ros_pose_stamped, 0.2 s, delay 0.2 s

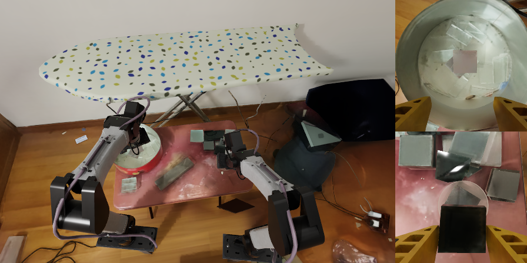R 316 -133 69, 44 8 -89, 14 -99 -2, 46. L 318 257 148, 32 24 -92, 58 -82 -1, 62. Camera -98 -18 868, 57 3 -82, 8 -100 2
right_pose: {position: {x: 0.3156, y: -0.1327, z: 0.0694}, orientation: {x: -0.971, y: -0.068, z: -0.228, w: 0.026}}
right_gripper: {position: 0.0458}
left_pose: {position: {x: 0.3185, y: 0.2572, z: 0.1482}, orientation: {x: -0.933, y: -0.294, z: -0.194, w: 0.067}}
left_gripper: {position: 0.0625}

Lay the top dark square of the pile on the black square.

right_pose: {position: {x: 0.3375, y: -0.1239, z: 0.0435}, orientation: {x: -0.980, y: -0.069, z: -0.186, w: 0.017}}
right_gripper: {position: 0.0427}
left_pose: {position: {x: 0.3186, y: 0.2574, z: 0.1485}, orientation: {x: -0.933, y: -0.294, z: -0.195, w: 0.067}}
left_gripper: {position: 0.0617}
